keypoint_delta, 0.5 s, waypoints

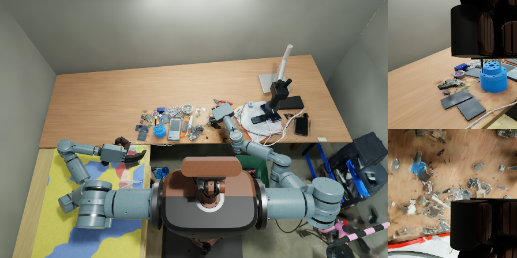R 139 1226 751, 26 95 -20, -15 -16 -98, 94, tips -75 -59 118, -102 -166 116, -78 -178 112, -14 -82 62, 5 -92 53. L -387 1127 548, -3 35 94, 100 1 3, 147, tips -81 47 121, -118 210 87, -92 222 82, -12 82 61, 8 92 53. Camera 1255, -1 87 50, 100 2 0

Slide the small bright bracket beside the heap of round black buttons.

R488500488519500480457500489t500500500i495491497m500500500r500500500l500500500
